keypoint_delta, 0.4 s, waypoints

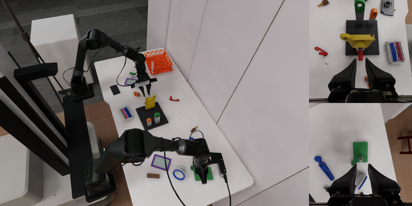R 214 866 302, 18 98 0, 4 0 -100, 31. L -50 868 767, 19 87 -46, -92 0 -38, 23. Camera 959, 0 78 63, 100 0 0

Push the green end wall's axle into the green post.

R509541505499499505500499496 L500500500504500502496500498
